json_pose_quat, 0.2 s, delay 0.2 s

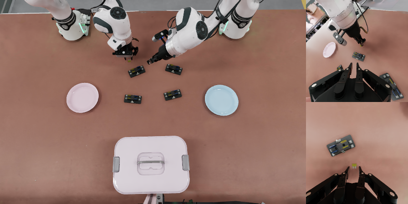R 207 -152 29, 1 0 -100, 1 -100 0, 35. L 314 -10 157, -11 -60 -79, -69 62 -37, 18. Camera 869 28 1034, -35 -3 -94, -1 100 -2
{"right": {"position": [0.207, -0.152, 0.029], "rotation": [0.000, 1.000, 0.006, 0.005], "gripper": 0.035}, "left": {"position": [0.314, -0.010, 0.157], "rotation": [0.169, 0.339, -0.883, 0.276], "gripper": 0.018}}

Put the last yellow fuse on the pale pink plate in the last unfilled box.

{"right": {"position": [0.206, -0.151, 0.017], "rotation": [0.001, 1.000, 0.005, 0.003]}}
